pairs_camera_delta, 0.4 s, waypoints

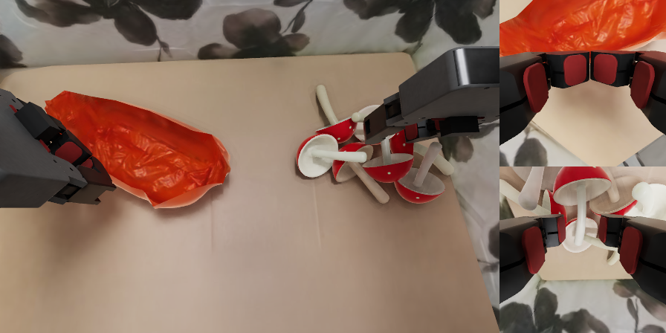R 272 -65 619, -9 14 99, -99 3 -10, 66. L -280 -9 554, 1 13 99, 64 76 -11, 1. Camera 638, 9 -33 -94

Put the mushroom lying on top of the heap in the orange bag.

R: position x=-3 y=+1 z=+29 rotation rx=+0.1 ry=+0.0 rz=+0.3 grip=-17 | L: position x=+0 y=+0 z=+0 grip=-1
